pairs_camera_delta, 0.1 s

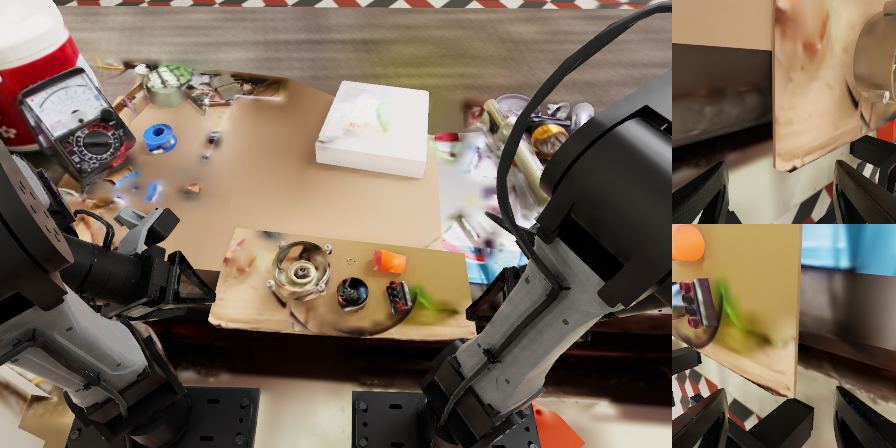R 194 118 591, -63 34 70, 77 37 51, 60. L -188 99 611, 63 37 68, 77 -33 -54, 59. Camera 580, -1 -59 -81

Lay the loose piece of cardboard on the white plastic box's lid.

R: position x=+3 y=+1 z=-2 rotation rx=-0.6 ry=+0.2 rz=-0.9 grip=+1 | L: position x=+2 y=+3 z=-3 rotation rx=-0.4 ry=+0.6 rz=-0.5 grip=+1
